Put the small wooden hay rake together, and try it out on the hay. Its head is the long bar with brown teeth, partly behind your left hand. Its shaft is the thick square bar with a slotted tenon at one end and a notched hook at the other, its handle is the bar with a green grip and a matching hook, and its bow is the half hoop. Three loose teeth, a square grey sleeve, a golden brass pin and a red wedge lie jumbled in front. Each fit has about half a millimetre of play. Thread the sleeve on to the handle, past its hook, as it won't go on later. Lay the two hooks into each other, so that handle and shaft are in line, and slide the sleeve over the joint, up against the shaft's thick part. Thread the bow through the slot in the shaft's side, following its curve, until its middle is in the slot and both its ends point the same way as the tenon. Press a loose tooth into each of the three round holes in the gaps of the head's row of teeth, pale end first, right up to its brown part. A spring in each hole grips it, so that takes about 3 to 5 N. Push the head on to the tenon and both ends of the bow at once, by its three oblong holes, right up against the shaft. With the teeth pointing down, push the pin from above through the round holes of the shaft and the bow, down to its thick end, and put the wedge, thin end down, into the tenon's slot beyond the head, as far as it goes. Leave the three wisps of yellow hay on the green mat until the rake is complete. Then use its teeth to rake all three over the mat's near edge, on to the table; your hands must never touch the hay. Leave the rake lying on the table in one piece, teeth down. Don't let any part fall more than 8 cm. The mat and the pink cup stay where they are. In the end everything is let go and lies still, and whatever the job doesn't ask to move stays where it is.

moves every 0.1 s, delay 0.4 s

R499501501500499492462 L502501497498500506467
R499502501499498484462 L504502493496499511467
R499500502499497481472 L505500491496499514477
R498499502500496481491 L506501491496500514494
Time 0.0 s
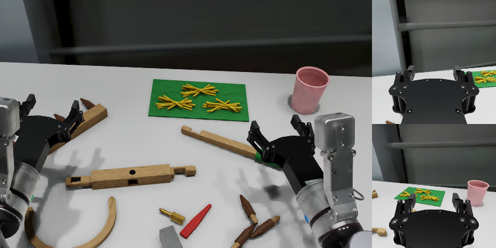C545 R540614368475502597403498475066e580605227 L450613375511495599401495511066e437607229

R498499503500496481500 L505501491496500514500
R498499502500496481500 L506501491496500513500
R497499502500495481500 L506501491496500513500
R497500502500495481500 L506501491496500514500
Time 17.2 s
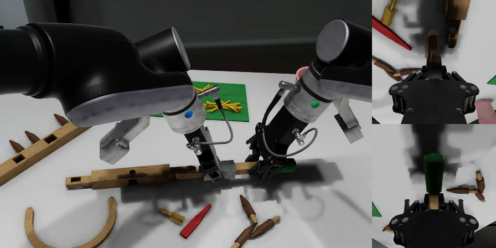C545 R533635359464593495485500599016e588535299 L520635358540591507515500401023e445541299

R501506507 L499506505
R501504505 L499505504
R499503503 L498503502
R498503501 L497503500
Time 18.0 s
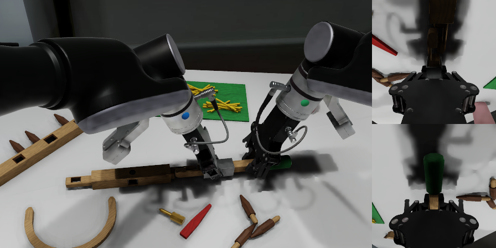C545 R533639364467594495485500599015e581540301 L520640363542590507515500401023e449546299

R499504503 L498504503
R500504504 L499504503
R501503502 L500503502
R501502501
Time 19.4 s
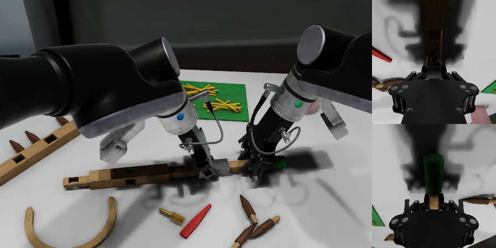C545 R532642366467594494485501599015e577544301 L518642364543590507515500401023e450549298

L485499498
L484499498
L484500498
L487500499
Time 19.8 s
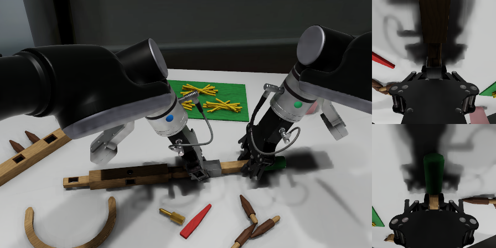C545 R532642366467594494485501599016e577544301 L514642364543590507515500401023e445549298

L489500499
L493500499
L493500499
L493500499
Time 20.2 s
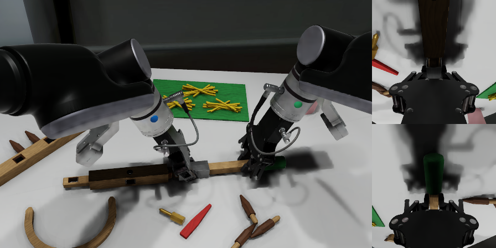C545 R532642366467594494485501599016e577544301 L509642363543590507515500401023e440548298

L491500499
L491500499
L494500499
L496500500
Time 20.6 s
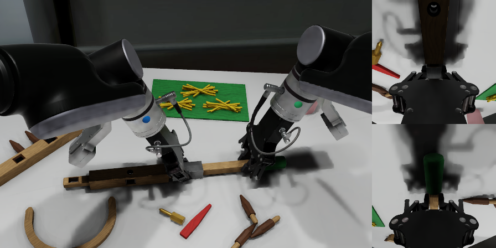C545 R532642366467594494485501599015e577544301 L506642362543590507515500401023e438547297

L497500500
L497500501
L497500501
L497500500e497504499
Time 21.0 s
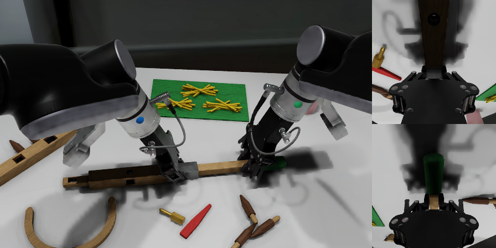C545 R531642366467594494485501599015e577544301 L504642362544590507515500401023e436547297

L497500500e497504499
L498501500
L498501500
hold
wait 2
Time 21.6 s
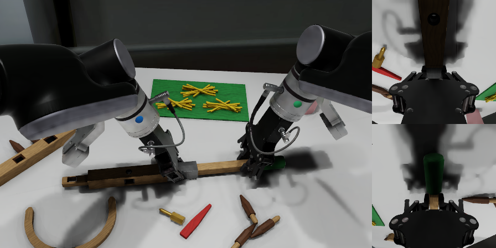C545 R531641366466594494485501599015e577544301 L504642362544590507515500401023e435547297

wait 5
R505500495500504500490 L503500498500503500500
R508499491500507500490 L506499497500507500500
R511498490500507500490 L508499497500508500500
R506498494500503500490 L505499498500504500500
R505499495500503500490 L504500499500503500500
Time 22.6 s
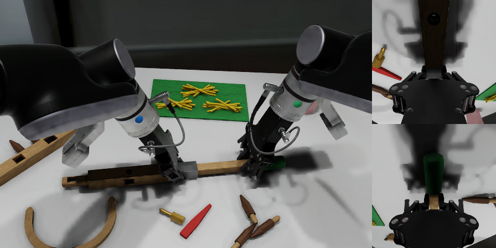C545 R531642365466594495486500599015e578543301 L504642362544590506514500401023e436547297

R505500495500504500490 L504501499500504500500
R506500494500504500490 L505501499500504501500
R506501495500504500490 L504501499500504501500
R505500495500504500490 L505501499500504500500
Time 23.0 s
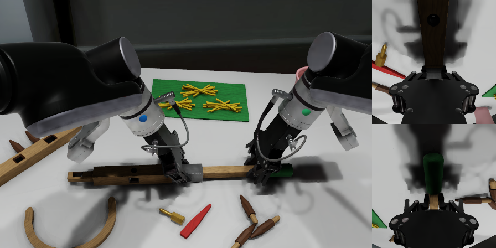C545 R534641362466594497494500600015e586539300 L506641361545590503506500400023e439548297

R505500495 L504501499500503500500
R503500497 L502501499
hold
hold
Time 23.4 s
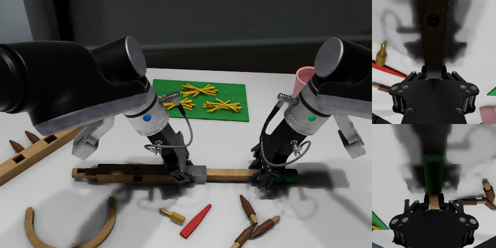C545 R536641360466594499499500600015e589538299 L508641360544590500501500400023e441548298

hold
R500500500500501500523 L499501500501501500514
R500500500500501500523 L499501500501500500508
R497499499500499501519
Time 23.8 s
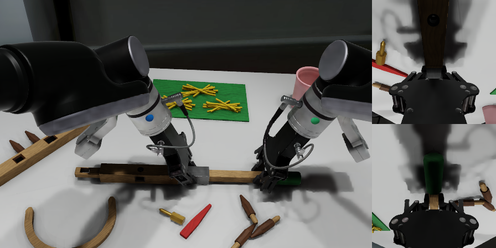C545 R537641359466594500500500600015e591538298 L509641360544590499500499400023e442548298

R495499498499499501505 L504499500
R496500498 L503498501
R498500499 L503498501
R498500499 L502499500
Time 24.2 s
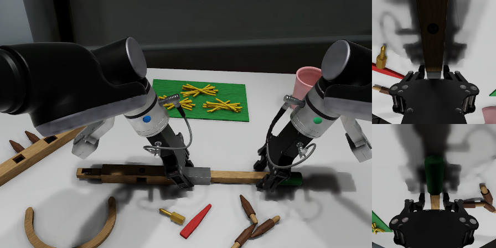C545 R538642360466594501501500600037e591537298 L508642360544590500499500400031e441548298

R499491499 L501486500499500500500
R499482499 L500474498498499500500
R493478501501500501500 L494475499497493500500
R487480501 L489485495494488501500
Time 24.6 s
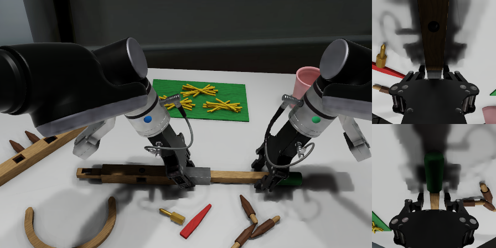C545 R537641360466594500501500600037e591537298 L508642360544590500499500400031e441548298

R476486500500499503500 L486493492492485501500
R468489501500499504500 L486495492491483501500
R463493500500499505500 L485497492491482501500
R463496500500500505500 L485497492491483501500
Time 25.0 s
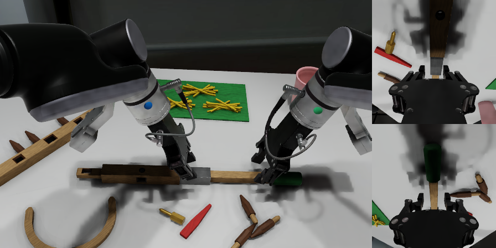C545 R536636359466594500501500600037e592534298 L507635359544590499506495400031e438544298

R464498500500500504500 L485498491491483501500
R463498500500500504500 L485498491491483501500
R463499499500500505500 L486499490491483501500
R463500499500500505500 L486499490491483501500
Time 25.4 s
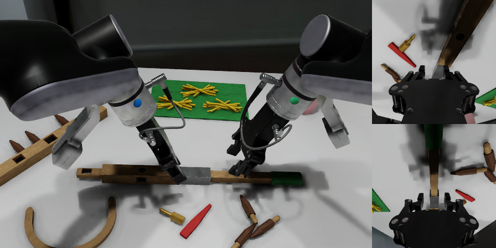C545 R523632360460592500500500600037e588534299 L502633355542591497530483406031e431543296

R464503500500500504500 L486499490491483501500
R464504500500500504500 L485499490491483502500
R476509500 L485499490491482502500e486500493
R486514500 L486499490491482501500e486497494
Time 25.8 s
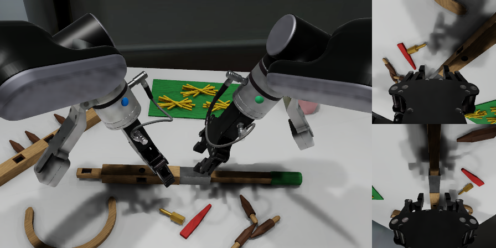C545 R508631359455589500500500600037e581537301 L496633352541591496553473420031e425544294

R496512500 L483499490492483503500
R499507499 L483499491492483503500
R501503501 L486499489491483501500
L484500490491483502500e490484496
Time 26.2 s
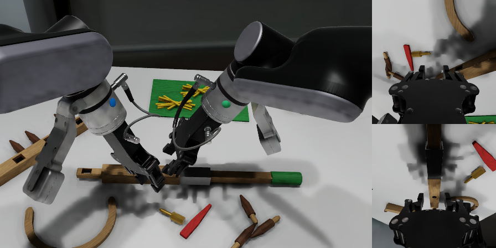C545 R496633360451587500500500600037e574541302 L491632348541591495572465440031e419546291

L483501490492483503500e491479497
L480500492492483504500
L482500491492483503500
L482500491492482503500
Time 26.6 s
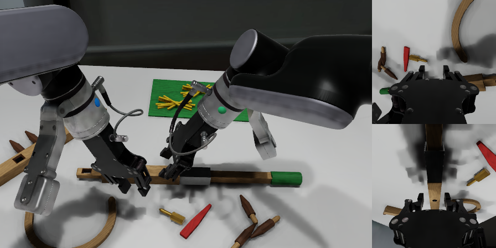C545 R496635360451587500500500600037e573543302 L485632343540591493586460468031e414545288

L483500490492482503500
L482500491492483504500
L483500490492483504500
L484501490492483503500
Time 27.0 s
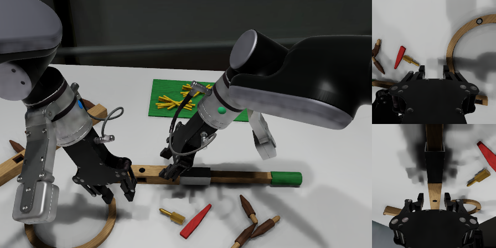C545 R496635360451587500500500600037e572543302 L479632340538592492592461496031e410539287

L484501490492483503500
L483501491493482503500
L484500490493482503500
L483501489492482503500
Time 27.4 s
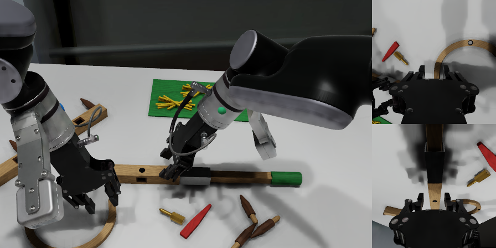C545 R496635360451587500500500600037e572543302 L474632337536593491592466520031e407537284

L484501490492483503500
L484501490492483504500
L484501490493482504500
Re502505499 L484501490493482503500
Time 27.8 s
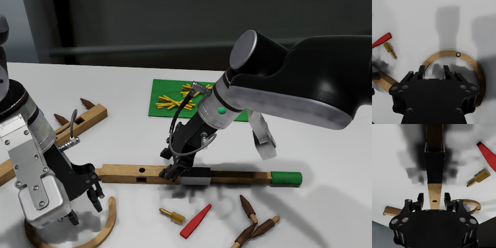C545 R496635360451587500500500600037e572543302 L468632333535593490584473547031e403535281

Re503505499 L484501490492482503500
L485501490492482504500
L486501490493484504500
L487501491494486503500
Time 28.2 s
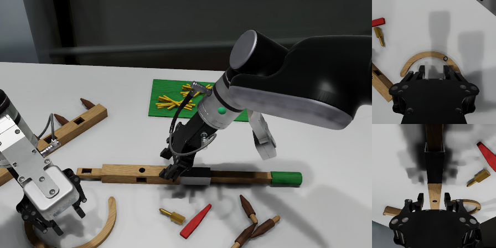C545 R496636360451587500500500600037e572543302 L462632329533594488570484569031e399535278

L489501493496489502500
L493504496498494501500
L496506497499497501500
L497508498499497501500
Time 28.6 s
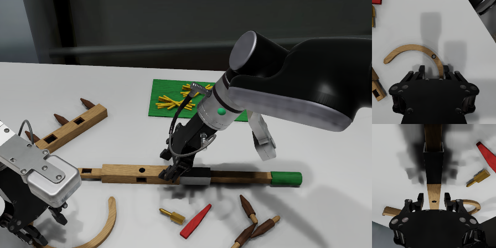C545 R496636359451587500500500600037e573544302 L457633326532594487552495586031e396534275

L497509498498497500500
L497509498498497500500
L497507499
L499503499
